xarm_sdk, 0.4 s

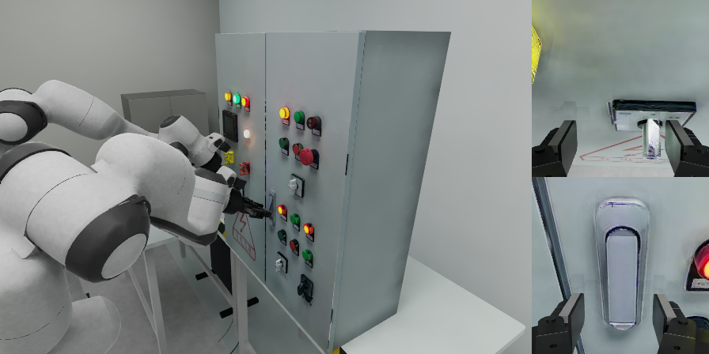R 581 -25 344, 88 1 -48, 1 -100 -1, 45. L 593 207 345, 62 1 -78, 3 -100 1, 56. Camera 106 -818 835, 48 79 -38, 85 -52 0
right.set_servo_cartesian([581.2, -25.4, 344.2, -179.0, -61.3, -0.4])
right.set_gripper_position(447)
left.set_servo_cartesian([592.5, 207.3, 345.2, 179.3, -38.6, 2.3])
left.set_gripper_position(560)

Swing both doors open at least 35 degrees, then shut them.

right.set_servo_cartesian([557.7, -26.6, 335.1, -180.3, -64.6, 0.6])
left.set_servo_cartesian([565.0, 187.2, 345.3, 178.6, -38.5, 2.5])
left.set_gripper_position(561)
